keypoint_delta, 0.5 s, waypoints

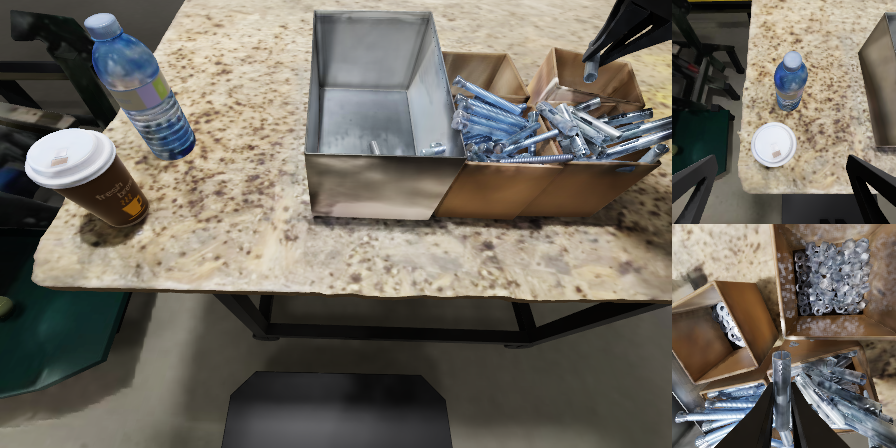R 309 188 350, -15 97 17, 89 21 -41, 13. L -274 85 207, 1 76 65, 100 0 -1, 99. Base. Camera 358, 2 85 52, 100 -2 0

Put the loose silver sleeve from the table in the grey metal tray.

R300500497523509462505499490 L500500500 B500500499
